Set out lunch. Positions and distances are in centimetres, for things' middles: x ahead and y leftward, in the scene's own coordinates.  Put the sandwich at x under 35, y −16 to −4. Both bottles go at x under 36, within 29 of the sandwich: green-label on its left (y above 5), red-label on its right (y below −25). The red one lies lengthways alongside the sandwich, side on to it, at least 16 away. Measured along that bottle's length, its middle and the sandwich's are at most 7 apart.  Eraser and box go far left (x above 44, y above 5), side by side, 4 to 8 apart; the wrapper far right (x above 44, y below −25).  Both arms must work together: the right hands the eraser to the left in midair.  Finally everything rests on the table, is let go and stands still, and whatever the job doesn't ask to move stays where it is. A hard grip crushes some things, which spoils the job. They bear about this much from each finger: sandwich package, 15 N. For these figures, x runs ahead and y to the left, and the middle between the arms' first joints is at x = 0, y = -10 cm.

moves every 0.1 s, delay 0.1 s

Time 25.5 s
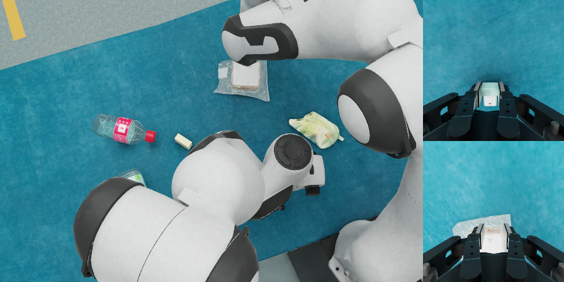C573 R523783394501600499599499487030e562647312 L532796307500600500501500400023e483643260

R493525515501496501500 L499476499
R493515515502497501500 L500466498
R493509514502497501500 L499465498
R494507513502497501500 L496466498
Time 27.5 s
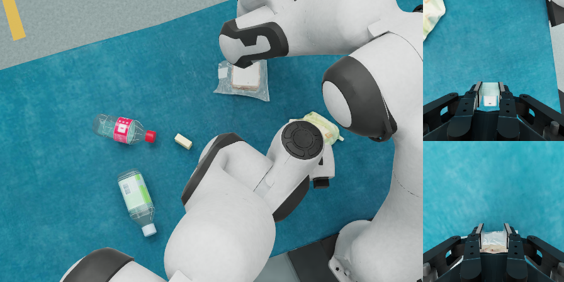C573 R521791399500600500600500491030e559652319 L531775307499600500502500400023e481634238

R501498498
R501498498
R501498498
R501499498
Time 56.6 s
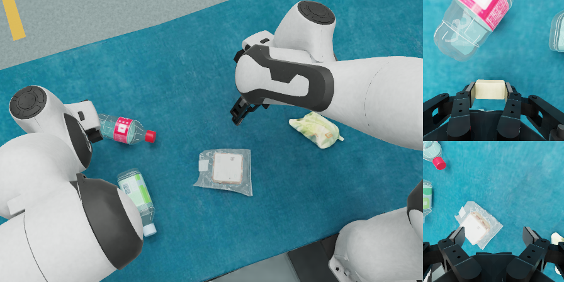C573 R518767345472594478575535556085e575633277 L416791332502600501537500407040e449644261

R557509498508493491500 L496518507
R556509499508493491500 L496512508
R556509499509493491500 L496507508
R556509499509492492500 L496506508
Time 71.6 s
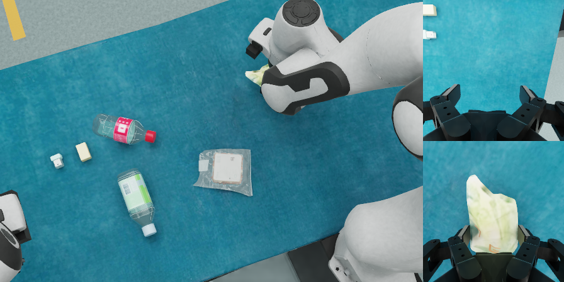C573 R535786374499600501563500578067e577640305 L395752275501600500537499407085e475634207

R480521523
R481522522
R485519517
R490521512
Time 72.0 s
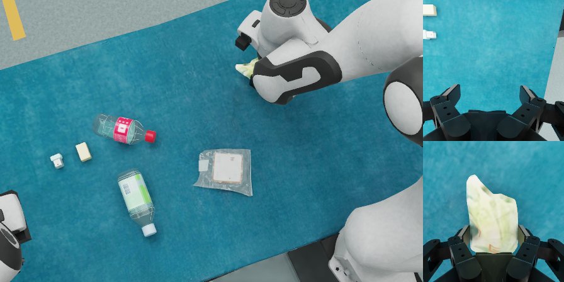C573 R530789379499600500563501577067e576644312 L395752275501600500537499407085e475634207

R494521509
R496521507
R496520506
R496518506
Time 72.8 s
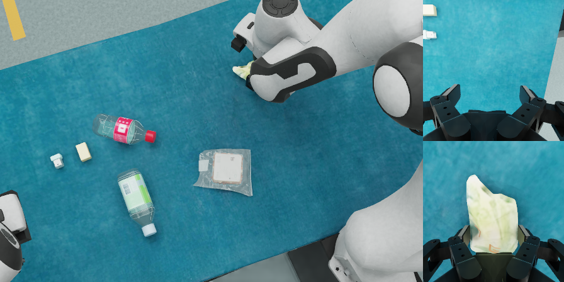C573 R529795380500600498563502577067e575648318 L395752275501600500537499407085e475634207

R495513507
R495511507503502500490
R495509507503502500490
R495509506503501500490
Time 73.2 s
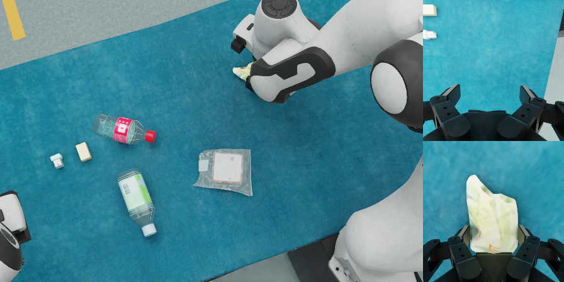C573 R529797380500600498564502577067e574649319 L395752275501600500537499407085e475634207

R494508506
R495508505
R497506503
R499503502
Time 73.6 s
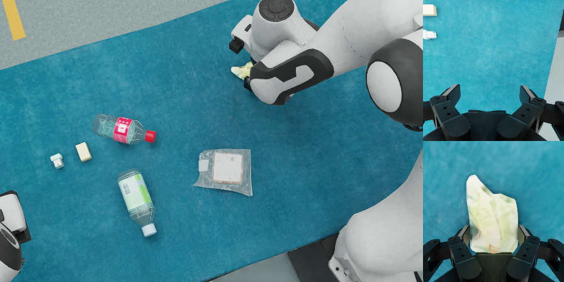C573 R528798381500600500564500577067e573650321 L395752275501600500537499407085e475634207

hold
hold
R500498500
hold
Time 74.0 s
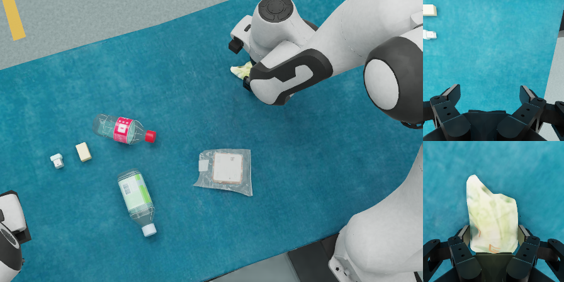C573 R527799382500600500564500577067e573651322 L395752275501600500537499407085e475634207

hold
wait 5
R501499499500500500518
R501499499500500500518
R501499499500500500518
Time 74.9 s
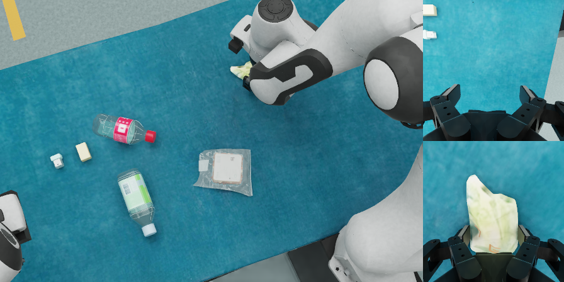C573 R527799382500600500564500577071e573651322 L395752275501600500537500407085e475634207

R501499499500500500511
hold
hold
hold
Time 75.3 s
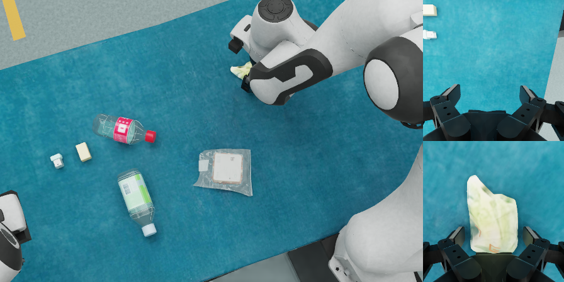C573 R527799382500600500564500577085e573650321 L395752275501600500537500407085e475634207

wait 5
R501494499
R500488499
R500471500
R500456499
R495447494498498499500
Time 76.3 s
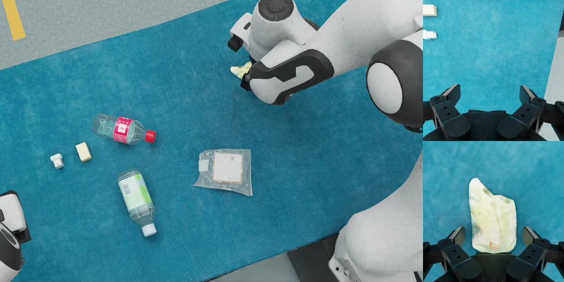C573 R527795383500600501565499576085e573648319 L395752275501600500537500407085e475634207

R489444490498496499500
R479455483498494499500
R471467479498493499500
R465481476497492499500
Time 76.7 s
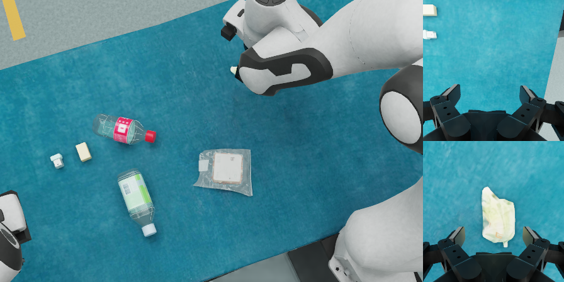C573 R521780381500600502563498578085e574642309 L395752275501600500537500407085e475634207

R462491476497492499500
R459497477497493500500
R456500479497494500500
R455500481497495500500
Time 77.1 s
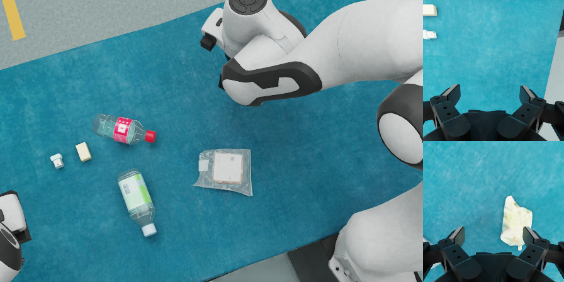C573 R510777374500600503556498583085e571641305 L395752275501600500537500407085e475634207

R453501483497495499500
R451503484497495499500
R450505486497494499500
R450506486497494499500
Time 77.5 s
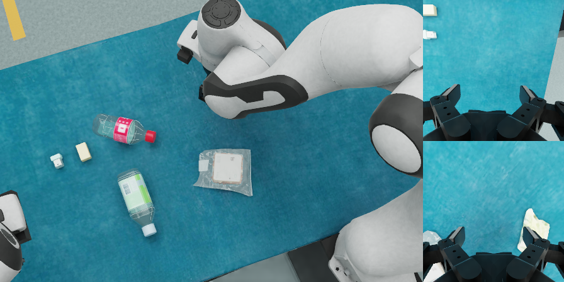C573 R498775368499600503551498586085e567641304 L395752275501600500537500407085e475634207

R450507486497494499500
R450507486497495499500
R450507486497495499500
R450507487497495499500
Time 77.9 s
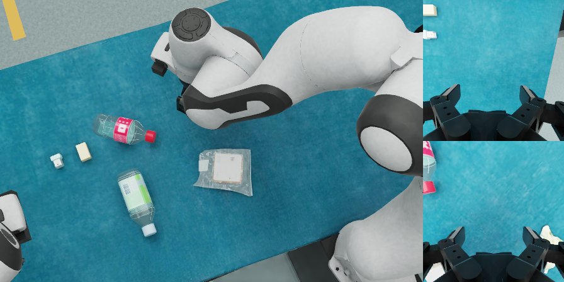C573 R485775362499600503545498589085e563643307 L395752275501600500537500407085e475634207

R450507487497494498500
R449507487497494498500
R449508486497494498500
R448508486497495498500
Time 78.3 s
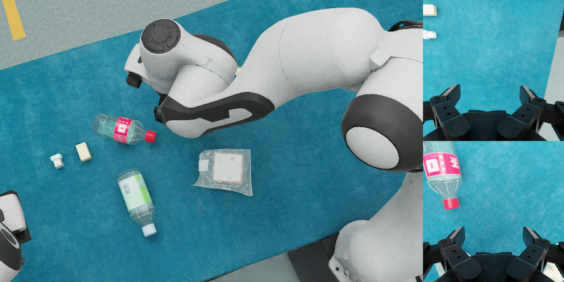C573 R471775357499600503539498592085e558646309 L395752275501600500537500407085e475634207

R449508486497495498500
R450509487497495498500
R453509489497495498500
R462509493497497498500
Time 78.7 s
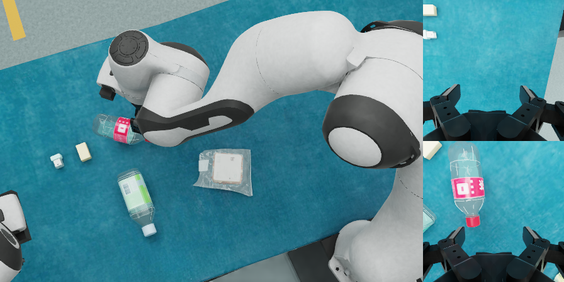C573 R458775351499600502533498595085e552650311 L395752275501600500537500407085e475634207

R467509495497497498500
R472509497498498498500
R475509498498498498500
R478508498
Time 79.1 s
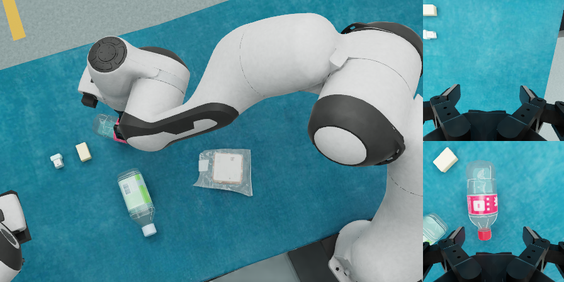C573 R449775348499600501529499596085e548654313 L395752275501600500537500407085e475634207

R481508498
R484508500498499498500
R486508500
R486508501
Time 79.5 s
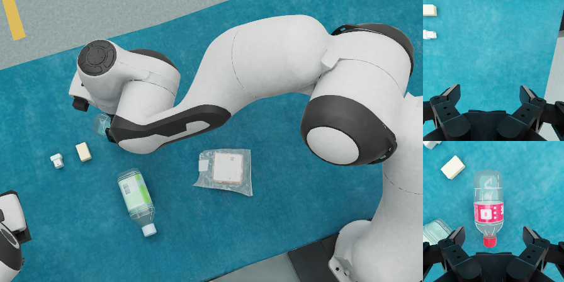C573 R445776346498600501527499596085e545656313 L395752275501600500537500407085e475634207

R486508500499499498500
R486507500
R489508500
R492508502499500497500
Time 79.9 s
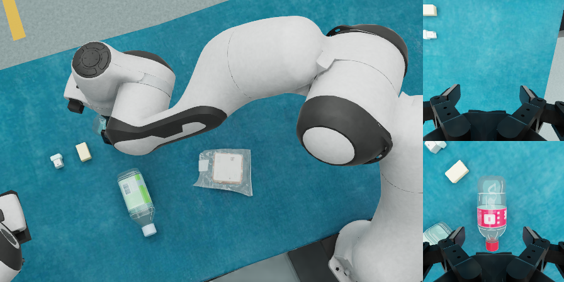C573 R443776345498600501526499597085e544657314 L395752275501600500537500407085e475634207

R494508503499500497500
R495508504499501497500
R495507504
R495507504
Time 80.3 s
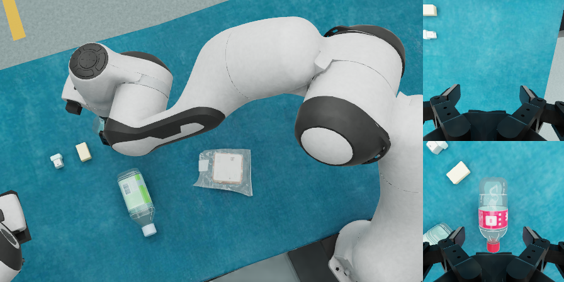C573 R442776345499600501526499597085e543657314 L395752275501600500537500407085e475634207

R495507503
R496505503
R498503502
hold
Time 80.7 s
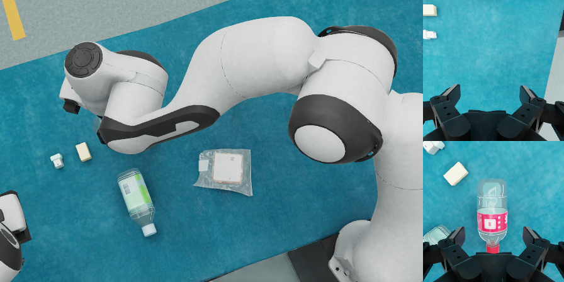C573 R441778346501600500526500596085e542659315 L395752275501600500537500407085e475634207

hold
R501498499
R501498499
R502498499
R502498499
R502498500
R502498500
R502498500
R502498500
R503503499
R503508498
R504520496
R504532495500499501500
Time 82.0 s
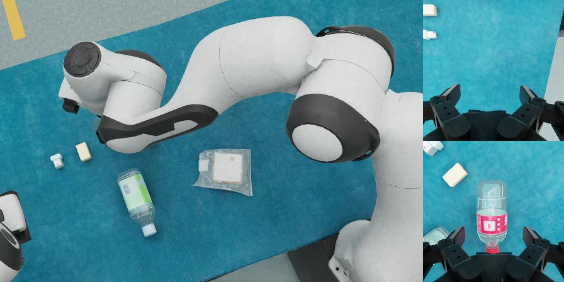C573 R441778346501600500527499596085e541660315 L395752275500600500537500407085e475634207

R502540495
R498544496
R495539497499500503500
R494532498499500503500
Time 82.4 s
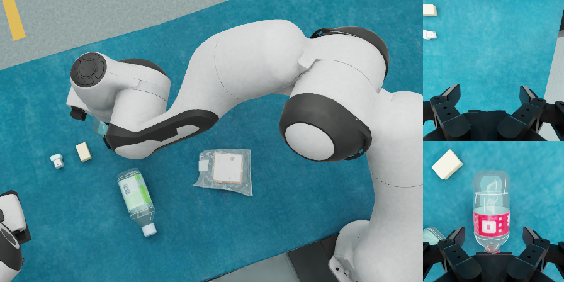C573 R443787345503600501526498597085e539663316 L395752275500600500537500407085e475634207

R492521499499500503500
R491512500499500503500
R490507501500500504460
R490505501500500504460
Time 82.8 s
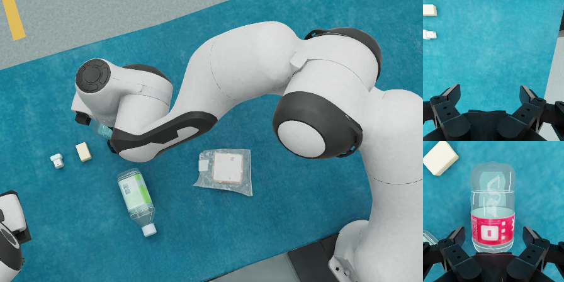C573 R444792345503600500526499597083e538665318 L395752275500600500537500407085e475634207

R491506501500500504460
R491506501500500503460
R493506500499500502460
R495506500499500502460
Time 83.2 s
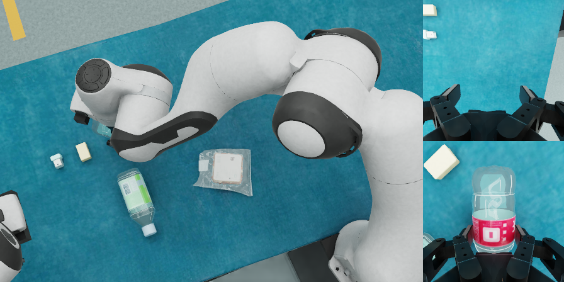C573 R443792345502600501526499597058e538665318 L395752275500600500537500407085e475634207

R496506499499500501460
R497506499499500501460
R498506499
R498506499
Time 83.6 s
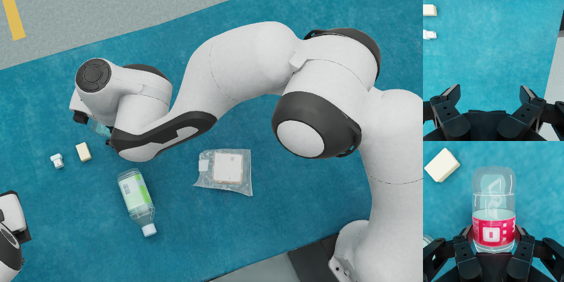C573 R442792345501600501526499597058e538665318 L395752275500600500537500407085e475634207

R499506499
R499506499
R499500499
R499494499
R499477499
R500459498
R501442498
R505429497
R511433498499499497490
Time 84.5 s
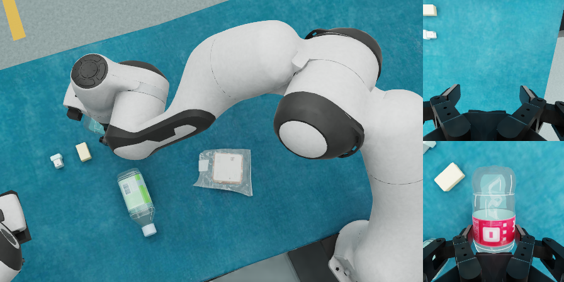C573 R438786346498600501527500596058e538664317 L395752275500600500537500407085e475634207

R515444497499498496490
R517462495499498496490
R517476494498498496490
R517484494498498496490
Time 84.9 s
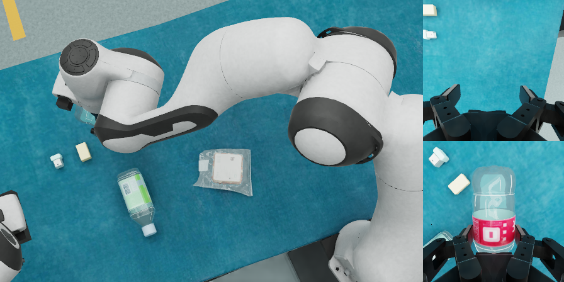C573 R437774347497600502528499596058e541659314 L395752275500600500537500407085e475634207

R517486494498498496490
R517486494498498496490
R517486494498498497490
R515486495498498497490
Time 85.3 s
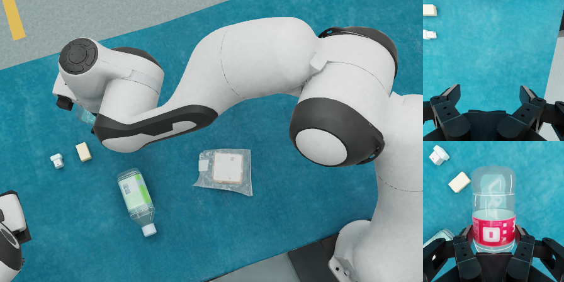C573 R438773346498600501527500596058e542658314 L395752275500600500537500407085e475634207

R512489496
R508493497
R504498497
R501501498
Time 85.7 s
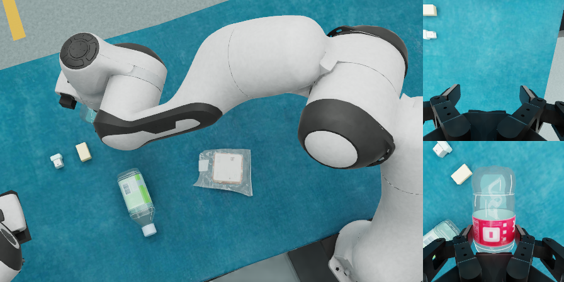C573 R442769345501600500526500597058e544656312 L395752275500600500537500407085e475634207

R499503500
R498502501
R497502502
R497501502
R497501501
R496501501
R496501501
R496501501
R502502501500502501490
R507502501500503501490
R521502501500506501490
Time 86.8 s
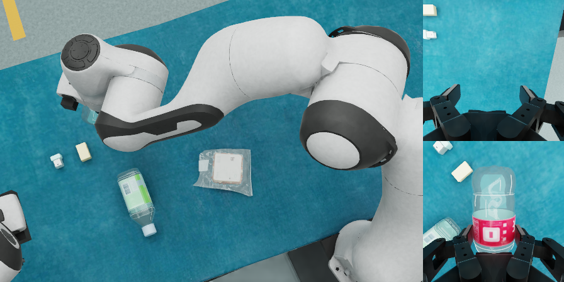C573 R443770345501600499526500597058e545655312 L395752275500600500537500407085e475634207

R534502500501509501490
R545501499502511501490
R552499497502512501490
R555497495503513500490
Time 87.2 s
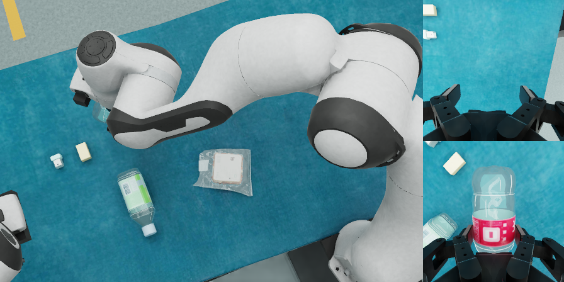C573 R450772346501600498532502595058e548652311 L395752275500600500537500407085e475634207

R556496494503513500490
R556495494503513500490
R555495494503513501490
R555496494503513501490
